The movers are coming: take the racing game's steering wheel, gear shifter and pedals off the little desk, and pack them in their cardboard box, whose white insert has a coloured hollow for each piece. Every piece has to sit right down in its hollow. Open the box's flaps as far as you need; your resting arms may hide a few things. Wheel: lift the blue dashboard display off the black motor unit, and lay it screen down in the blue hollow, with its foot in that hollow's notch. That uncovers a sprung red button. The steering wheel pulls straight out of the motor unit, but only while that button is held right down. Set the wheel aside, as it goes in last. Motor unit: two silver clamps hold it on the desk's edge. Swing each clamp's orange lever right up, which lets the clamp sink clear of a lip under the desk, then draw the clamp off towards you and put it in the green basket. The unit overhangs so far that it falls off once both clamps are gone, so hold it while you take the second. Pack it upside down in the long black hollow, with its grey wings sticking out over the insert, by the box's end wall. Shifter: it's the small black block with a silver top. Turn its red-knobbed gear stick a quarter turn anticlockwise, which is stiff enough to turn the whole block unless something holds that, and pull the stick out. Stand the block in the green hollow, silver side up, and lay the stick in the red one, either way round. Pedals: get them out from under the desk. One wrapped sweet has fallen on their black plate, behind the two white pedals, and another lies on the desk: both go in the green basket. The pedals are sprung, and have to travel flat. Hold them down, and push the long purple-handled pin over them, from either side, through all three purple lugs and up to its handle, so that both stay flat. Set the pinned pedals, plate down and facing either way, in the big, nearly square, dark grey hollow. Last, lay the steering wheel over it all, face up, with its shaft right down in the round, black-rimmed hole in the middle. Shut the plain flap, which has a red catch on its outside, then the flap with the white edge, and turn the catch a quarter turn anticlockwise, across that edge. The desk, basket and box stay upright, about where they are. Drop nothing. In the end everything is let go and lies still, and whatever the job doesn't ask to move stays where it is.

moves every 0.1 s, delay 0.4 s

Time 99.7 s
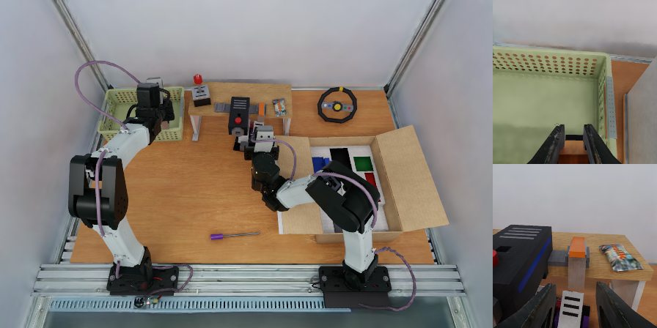C559 R513689402501499600600498499030 L429692431489555583599500512016

L477481526503503500490
L482482520502503500490
L480485520502503500490
L481488520502503501490
L485488520502504501490
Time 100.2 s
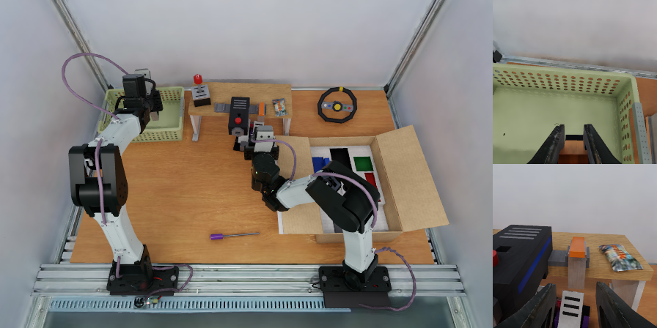C559 R513689402501499600600498499030 L417692441488553584599500514016

L491503512501503501490
L499512505501504500490
L506510501502504500490
L509513500502505500490
L508513499502504500490
